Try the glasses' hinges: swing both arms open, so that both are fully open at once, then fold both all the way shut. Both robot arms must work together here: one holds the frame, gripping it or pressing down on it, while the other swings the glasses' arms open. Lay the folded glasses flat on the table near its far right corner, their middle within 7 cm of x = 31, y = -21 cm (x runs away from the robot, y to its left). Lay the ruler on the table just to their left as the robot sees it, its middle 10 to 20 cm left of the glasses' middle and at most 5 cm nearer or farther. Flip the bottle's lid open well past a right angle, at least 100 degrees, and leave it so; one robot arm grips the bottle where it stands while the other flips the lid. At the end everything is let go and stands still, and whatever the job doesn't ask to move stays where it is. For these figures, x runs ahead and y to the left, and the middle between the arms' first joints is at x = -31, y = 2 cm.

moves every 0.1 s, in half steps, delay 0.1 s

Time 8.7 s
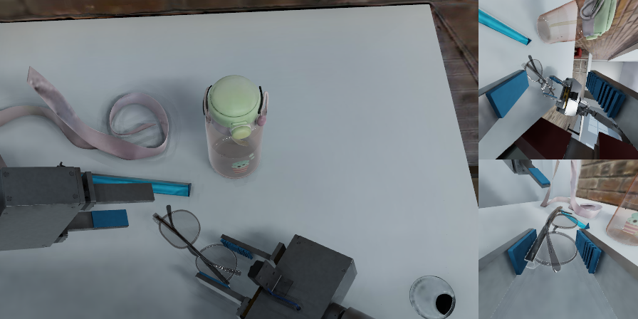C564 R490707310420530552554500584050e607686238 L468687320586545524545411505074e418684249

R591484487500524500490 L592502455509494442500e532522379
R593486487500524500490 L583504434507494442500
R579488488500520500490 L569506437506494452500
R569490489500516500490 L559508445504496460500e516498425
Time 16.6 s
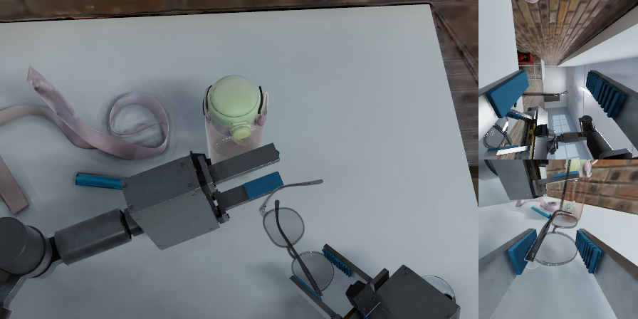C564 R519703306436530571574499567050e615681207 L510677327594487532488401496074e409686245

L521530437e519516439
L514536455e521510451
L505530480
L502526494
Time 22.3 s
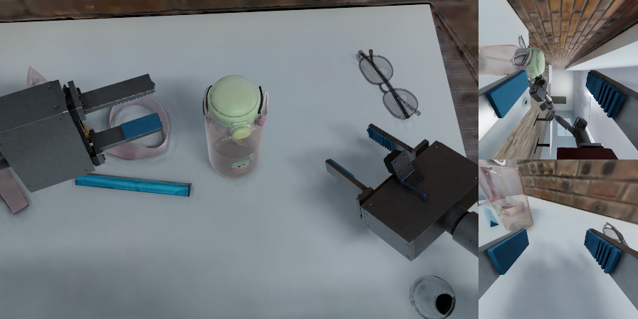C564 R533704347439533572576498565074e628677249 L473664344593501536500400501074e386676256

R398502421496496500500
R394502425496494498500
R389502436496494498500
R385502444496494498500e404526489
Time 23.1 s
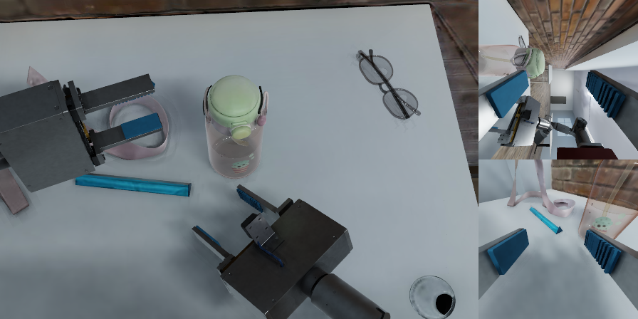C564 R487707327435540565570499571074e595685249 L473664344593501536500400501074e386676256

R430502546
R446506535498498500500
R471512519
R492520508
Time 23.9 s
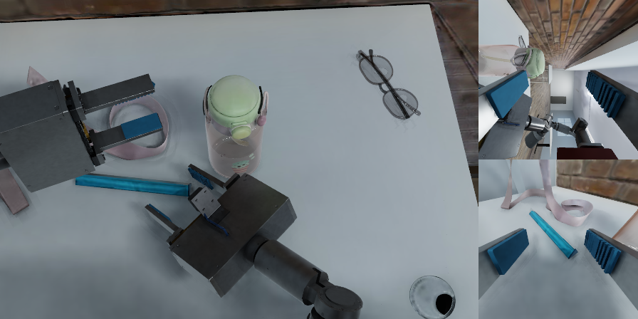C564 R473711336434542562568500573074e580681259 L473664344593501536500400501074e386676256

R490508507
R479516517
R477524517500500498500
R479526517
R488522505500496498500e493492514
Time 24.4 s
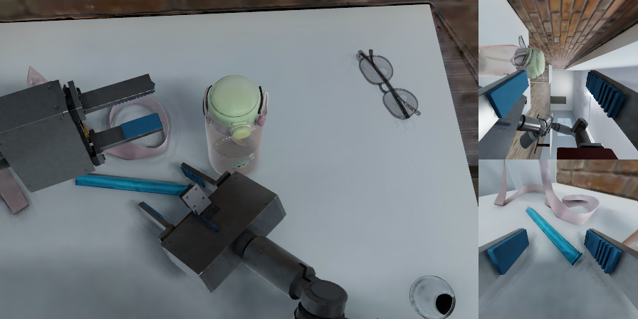C564 R469715339434543562569500573074e576680259 L473664344593501536500400501074e386676256

R494514496500494500500e509496516
R497508488500488500500
R495504482502482500500
R495502480500482500500
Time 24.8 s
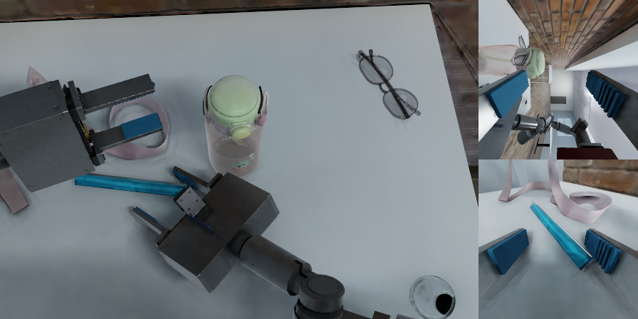C564 R467717337430542557563500578074e577679263 L473664344593501536500400501074e386676256

R497502480500484500500
R497500484500486500500
R497502486500486500500
R498502492500494500500
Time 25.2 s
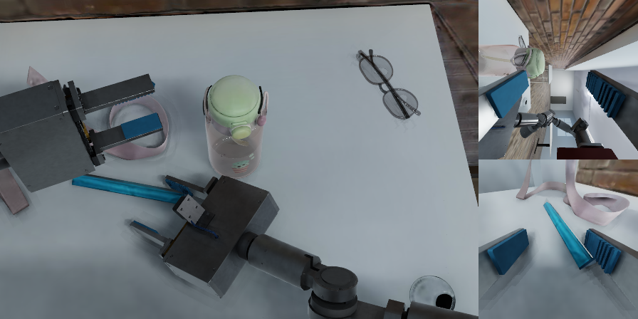C564 R465717333423542548553499585074e582677268 L473664344593501536500400501074e386676256

hold
hold
hold
hold
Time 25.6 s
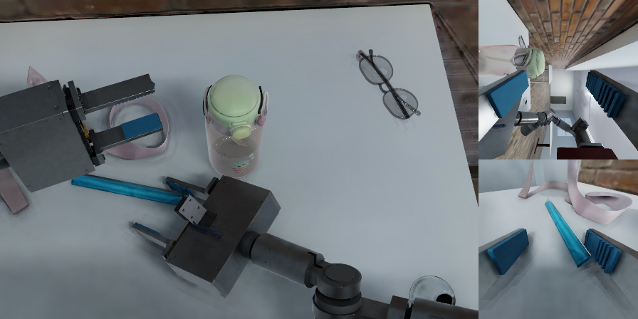C564 R466717333423542547552500585074e583677269 L473664344593501536500400501074e386676256

R500502498500492500460
R498504494500486500460
R500502498500492500460
R500502500500498500462
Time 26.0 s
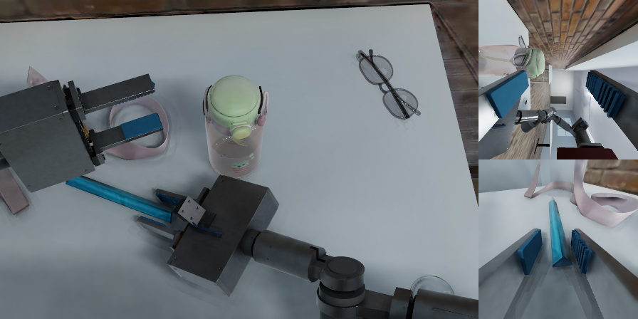C564 R465717332420542543547500588030e584675272 L473664344593501536500400501074e386676256

R500500500500500500479
R502500500500500500482
R500500500500500500482
R500500500500500500482
hold
R508482496 L508512502
R516466493 L518524505
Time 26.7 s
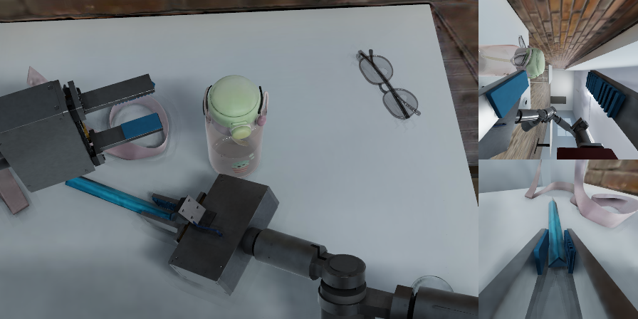C564 R465717331420542542546499589019e586675273 L473664344593501536500400501074e386676256

R535450486500502498490 L518524505
R547440482 L514520503
R578462472500508496490 L508512502
R604486467500514492490 L504504500
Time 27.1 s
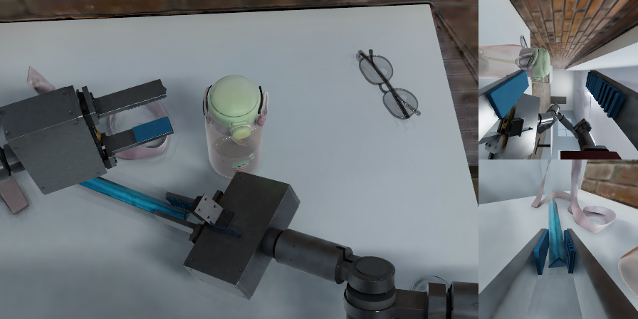C564 R473706327421542544548499588019e597672276 L476668345593501536500400501074e389677256

R616498462501518490490 L500500500
R622502458500518492490
R624504458501518490490
R624504458501518490490e577514412
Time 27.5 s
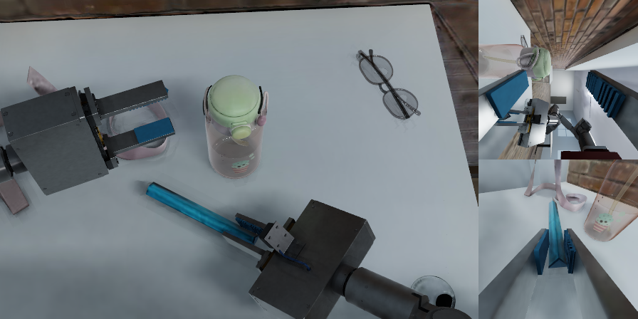C564 R501705318431548554560495580019e617675263 L476669345593501536500400501074e389677256

R624504460500520492490e575506402
R624506462498520492490
R623504482498520492490
R620504500500520492490
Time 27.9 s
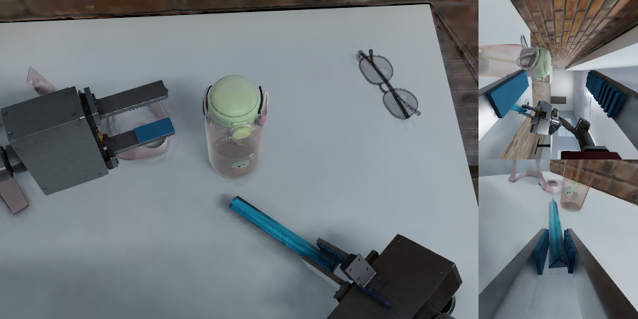C564 R525706311441551562569491572019e631675248 L476669345593501536500400501074e389677256

R594504535502518496490e542478452
R565504561502514500490e519488479
R527502592500510504490
R494500610500506508490
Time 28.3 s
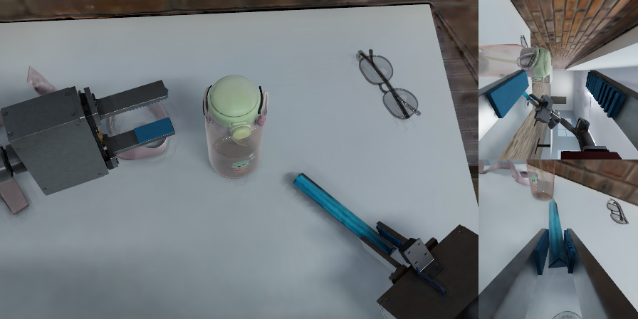C564 R542707320450552570577489563019e639671242 L476669345593501536500400501074e389677256

R478498617501504510490
R468496615503500510490
R462496612503500510490
R460496616502500508490e443504567
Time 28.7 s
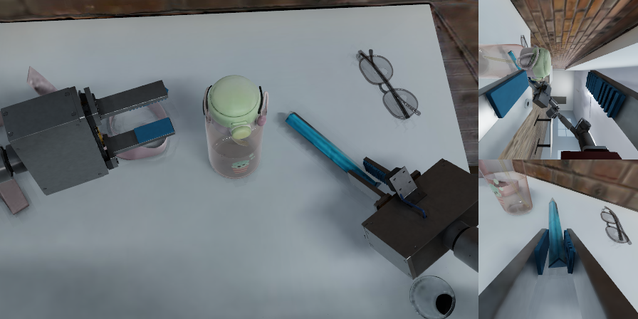C564 R538707345449548571579493561019e632671256 L476669345593501536500400501074e389677256

R464500608502500508490
R463498600501500510490
R472508579502500508490
R479518559
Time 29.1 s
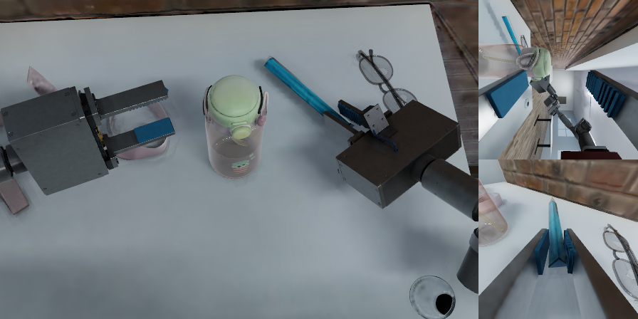C564 R531707368446544572579497561019e621671269 L476669345593501536500400501074e389677256

R488536529
R496546508
R498536500
R496524498
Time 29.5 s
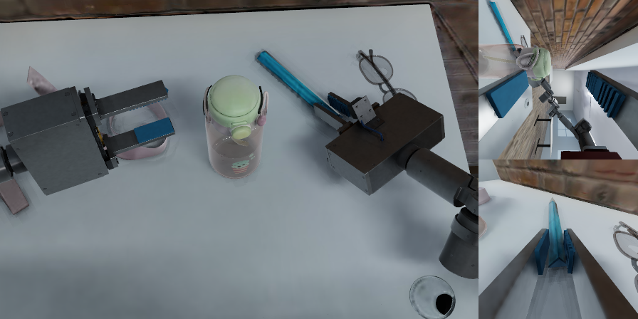C564 R529715374446543572579499561019e614673271 L476669345593501536500400501074e389677256

R500510500
hold
hold
hold
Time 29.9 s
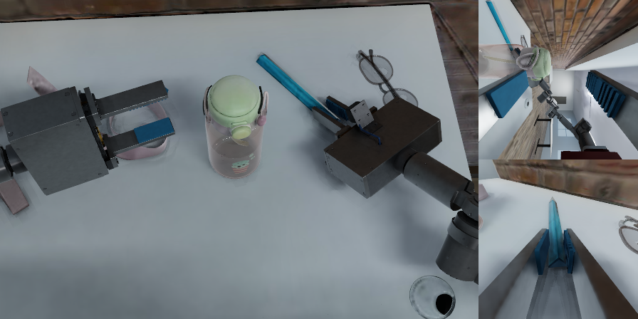C564 R529717374446543572579499561019e612674269 L476669345593501536500400501074e389677256

R500500500500500502533
R500500500500500502533
R500500500500500500518
hold
hold
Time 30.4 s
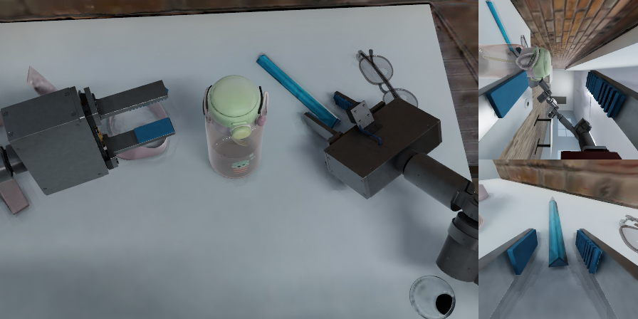C564 R529717374445543572579499561050e613674269 L476669345593501536500400501074e389677256

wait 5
R504486494500500500524
R508470490500500500524
R513448481500500500507
R515434471502500502500
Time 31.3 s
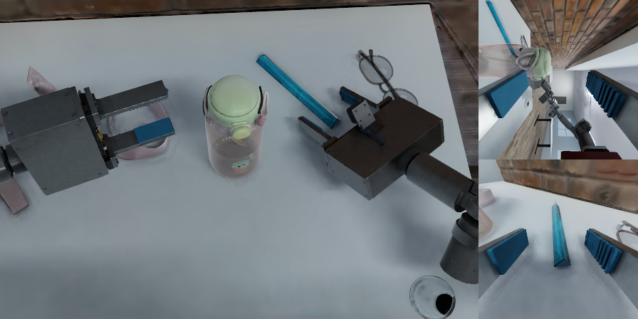C564 R530710371445542572579499561074e617674268 L476669345593501536500400501074e389677256

R500440454508496506500
R479446439513494511500
R462452426517492517500
R450456419519488521500
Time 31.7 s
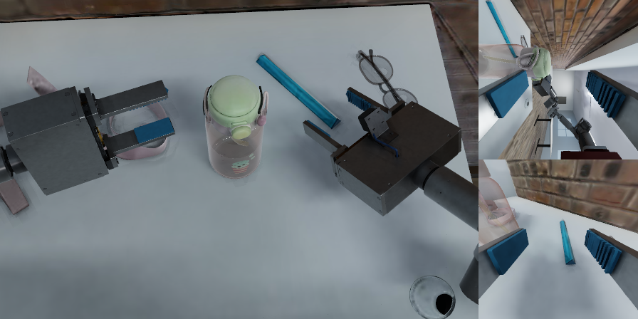C564 R528699361440533573577499564074e621675261 L476669345593501536500400501074e389677256

R446458427521488521500
R445456439521488521500
R448462451519490519500
R454466464517492517500
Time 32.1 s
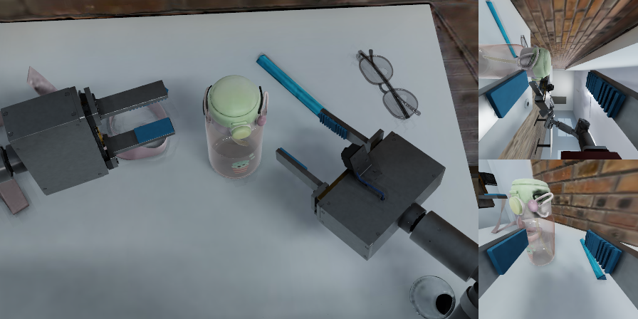C564 R516689346430511570571500571074e612684244 L476669345593501536500400501074e389677256

R471476479509494512500
R479482483506496508500
R490492492
hold
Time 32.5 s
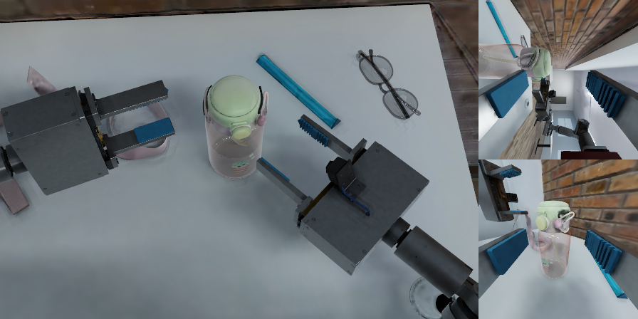C564 R510685342427501568568500573074e604687237 L476669345593501536500400501074e389677256

hold
hold
R487502511502492500500
R475504525502484500500
R470500531502488500500
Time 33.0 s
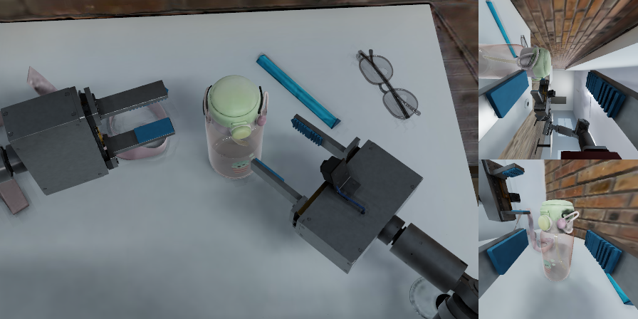C564 R507685343424500565565500576074e603687240 L476669345593501536500400501074e389677256

R471498529500492500500
R469498524
R471498523
R471498521
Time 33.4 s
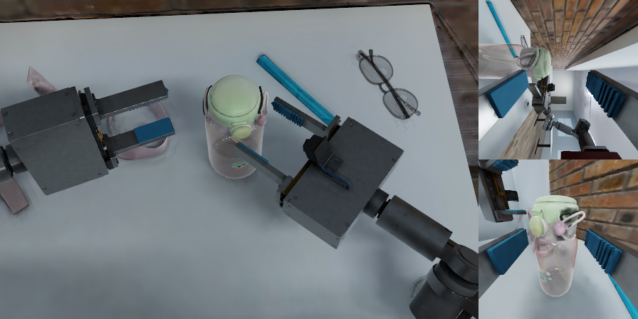C564 R502686349421501561561500579074e602685251 L476669345593501536500400501074e389677256

R471498521
R475498519
R479498515
R490498507
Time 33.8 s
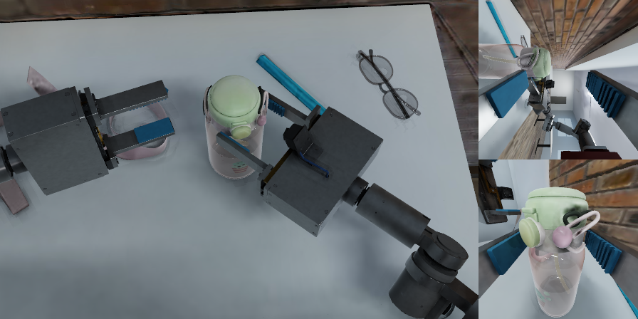C564 R496686353420501560560500580074e596685254 L476669345593501536500400501074e389677256

hold
hold
hold
hold
R500500500500500500460
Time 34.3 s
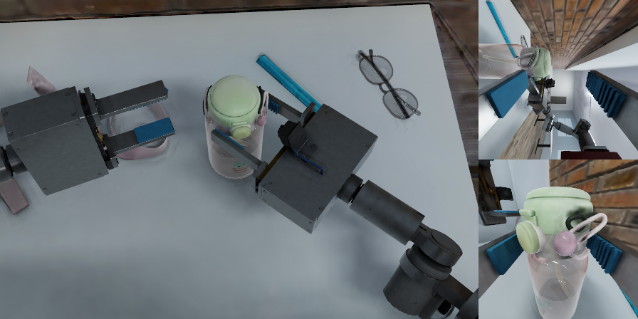C564 R495685353420500560560500580074e595684255 L476669345593501536500400501074e389677256

R500500500500500500460
R500500500500500500460
R500500500500500500460
R500500500500500500460
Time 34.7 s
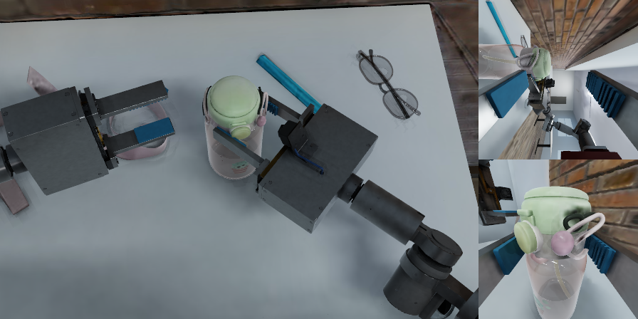C564 R495685353420500560560500580067e595684255 L476669345593501536500400501074e389677256

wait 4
L518498493
L537498488
L551498483500500498500
L561496477
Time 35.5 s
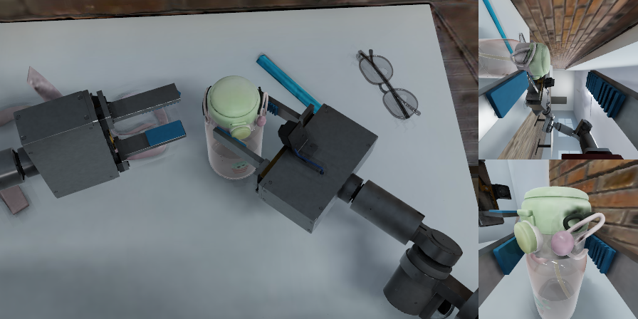C564 R495685353420500560560500580067e595684255 L482668343593500536500400500074e391678256

L553498487
L542500496
L531500514
L521502527
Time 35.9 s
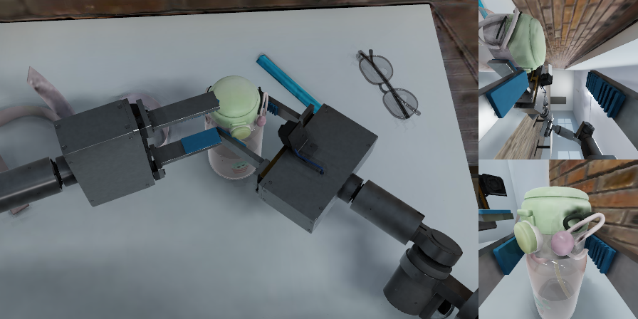C564 R495685353420500560560500580067e595684255 L492668341593500536500400501074e396680256

L513492525
L509486520
L501472518
L495460518
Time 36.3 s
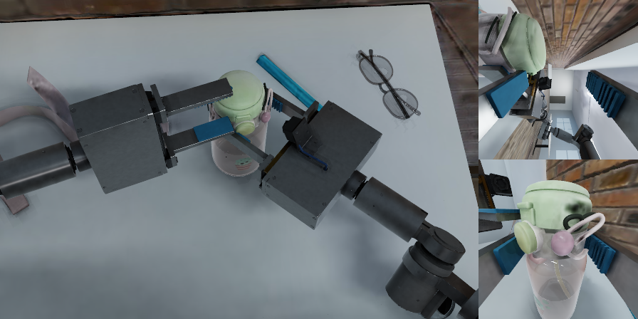C564 R496685355421501562562501579067e595684255 L495667345594500535499400503074e399678261

R496500498 L491464526e507486524
R496500498 L490468532e511484527
L488474539
R498498496 L486480541
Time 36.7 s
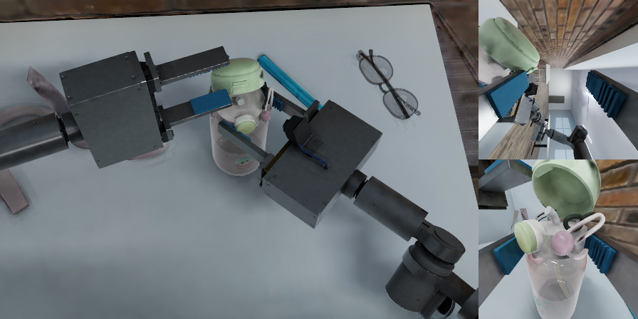C564 R496685355421501562562501579067e595684255 L493657352594498535498400502074e400674267

L486488541
L486500543
L488508543
L488516543
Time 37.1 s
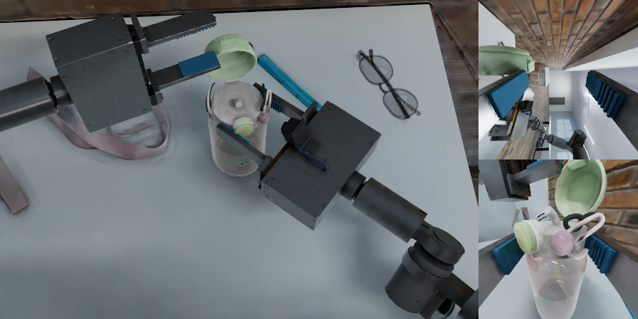C564 R496685354421501561561499579067e595684255 L490654361593497536498400499074e401669273

L490520532
L495518520
L487504513
L475482513
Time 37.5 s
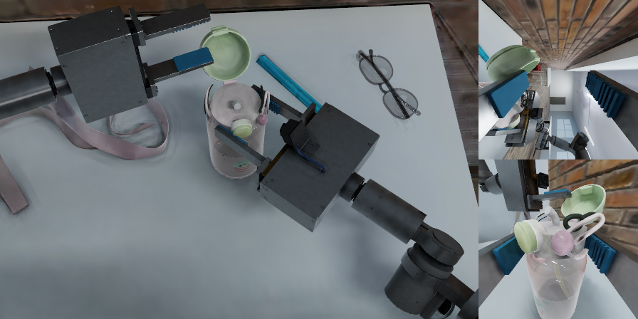C564 R495685354421500561561500579067e595684255 L488661367594500535499400502074e403665277

L463494488
L454508466
L450520455
L450522453
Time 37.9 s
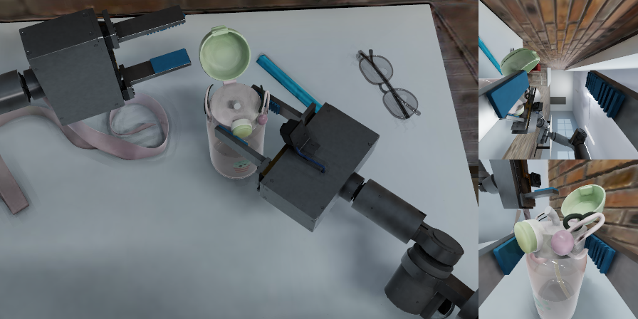C564 R495685354421500561561500579067e595684255 L480660363593500536500400500074e398667274

L462518464
L475512479
L489506489e503510488
L498502498e508506496
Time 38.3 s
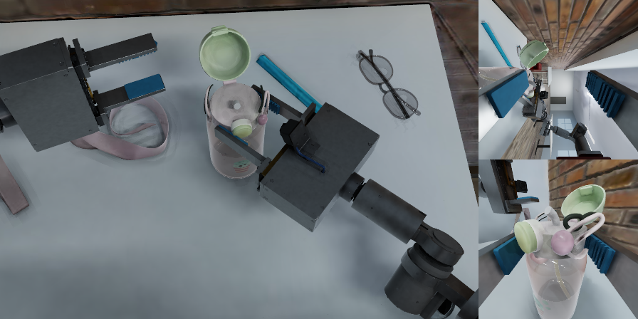C564 R495685354421500561561500579067e595684255 L472662357593500536500400500074e392671267

hold
hold
hold
R500500500500500500514
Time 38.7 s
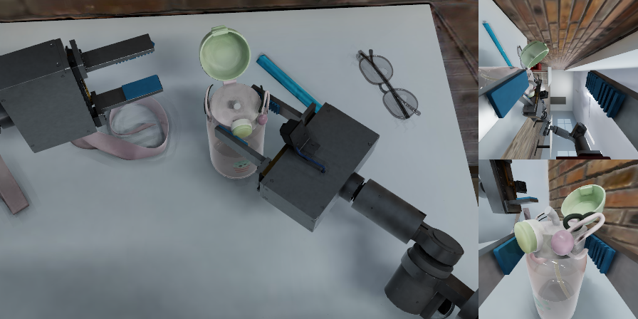C564 R495685354421500561561500579067e595684255 L472662357593500536499400500074e393672267

R500500500500500500509
R500500500500500500505
hold
hold
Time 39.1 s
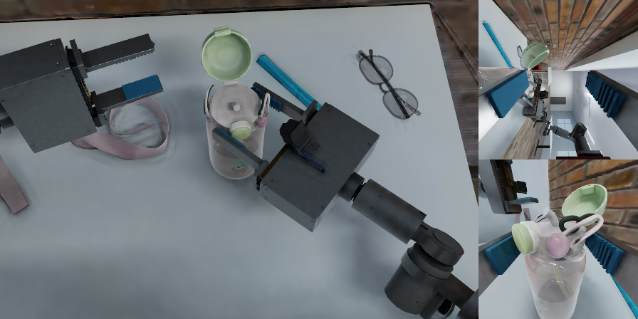C564 R495685354421500561561500579076e595684255 L472662357593500536499400500074e393672267

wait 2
R512500491
R525500481
R535502474
R542504470
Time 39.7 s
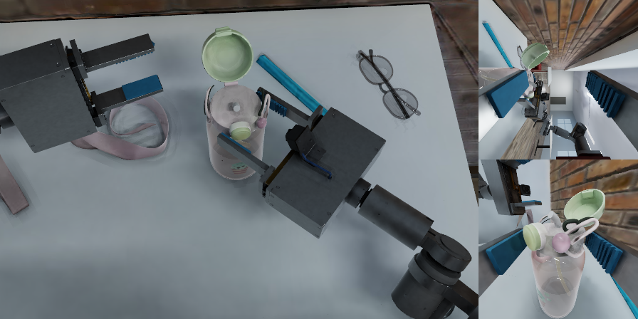C564 R498684351420499560560500580075e599685253 L472662357593500536499400500074e393672267

R550504464
R552502463
R542504470
R529504479
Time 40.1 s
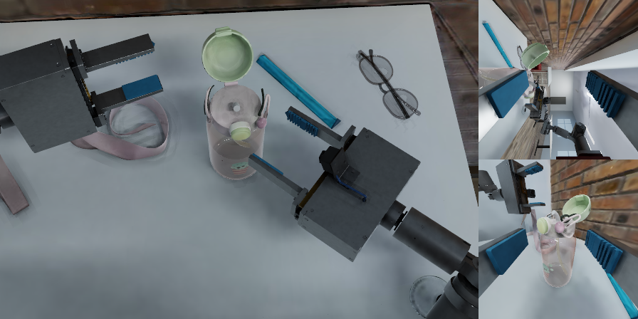C564 R508685343420500560560500580075e608685246 L472662357593500536499400500074e393672267

R514502491
hold
hold
hold
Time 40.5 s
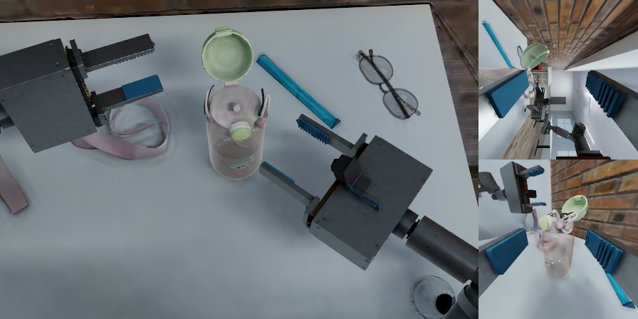C564 R510685341420500560560500580075e611685243 L472662357593500536499400500074e393672267

hold
hold
hold
hold
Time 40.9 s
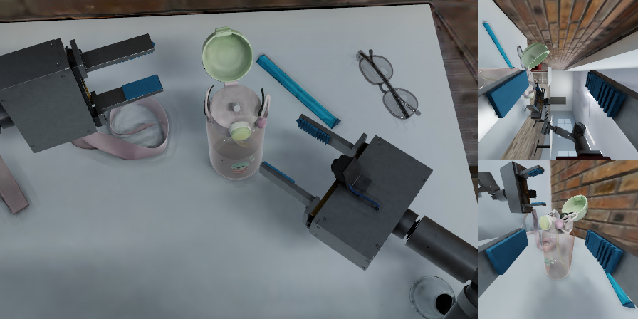C564 R510685341420500560560500580075e611685243 L472662357593500536499400500074e393672267

hold
hold
hold
hold
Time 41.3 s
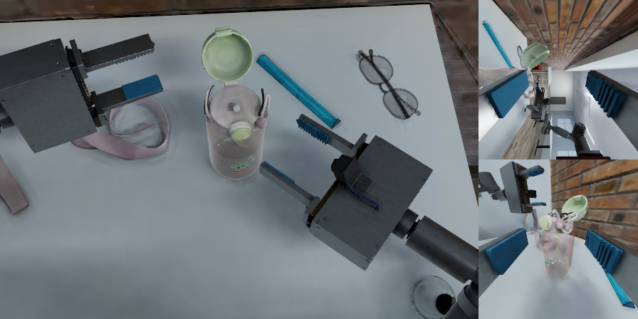C564 R510685341420500560560500580075e611685243 L472662357593500536499400500074e393672267

hold
hold
hold
hold
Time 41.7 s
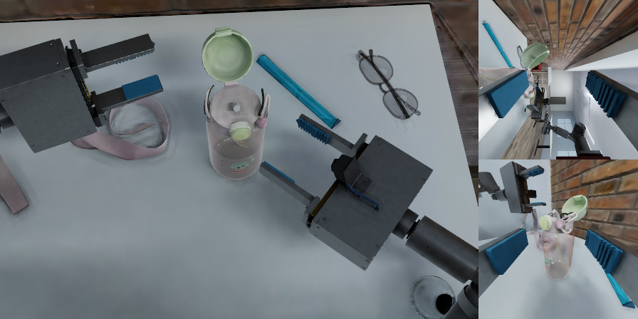C564 R510685341420500560560500580075e611685243 L472662357593500536499400500074e393672267

done
